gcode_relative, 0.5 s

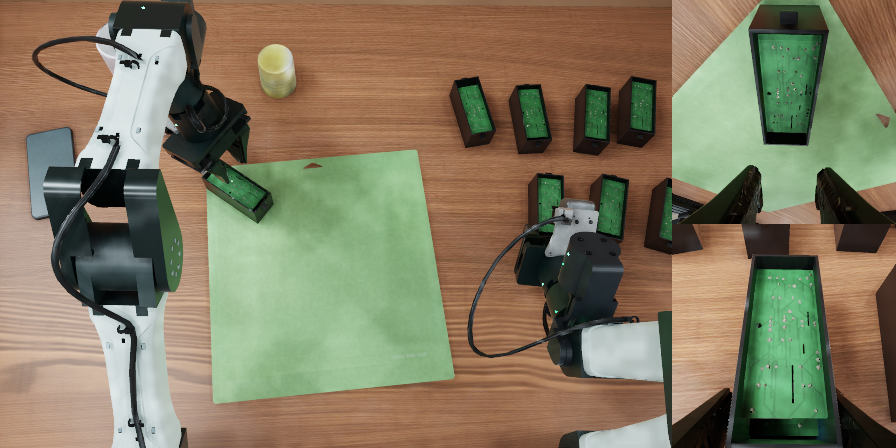R 334 -272 24, 80 -10 -59, -12 -99 0, 52. L 411 185 107, -21 -27 -94, 80 -59 0, 25. Camera 45 49 863, 35 -1 -94, -2 -100 1

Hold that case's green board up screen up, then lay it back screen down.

T1 G91 G1 X0.8 Y0.0 Z10.6 A-0.2 B-0.5 C-0.1 S30.4
T2 G91 G1 X-9.7 Y-15.2 Z43.4 A5.5 B-10.4 C-4.3 S2.5
